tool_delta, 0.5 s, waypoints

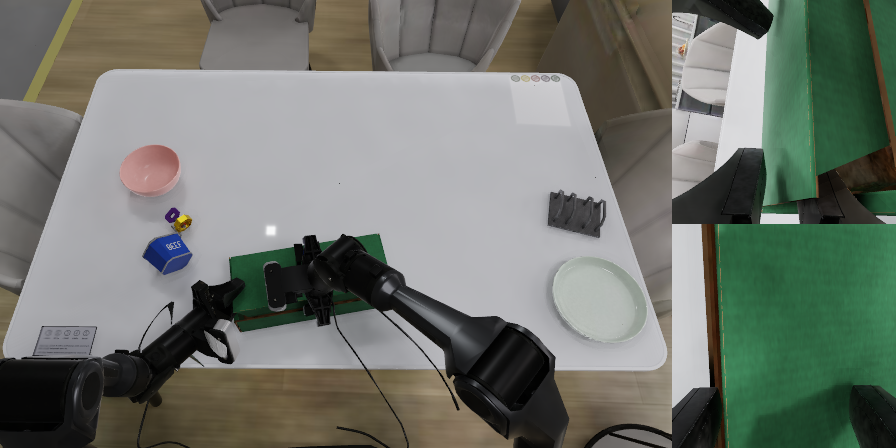R -49 808 322, -29 94 20, -17 -25 95, 64. L -174 807 312, 58 30 76, 5 91 -40, 14. Camera 896, 1 87 49, 100 -1 0

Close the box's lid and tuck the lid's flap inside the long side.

R500500503500500500499 L499502478501499500502
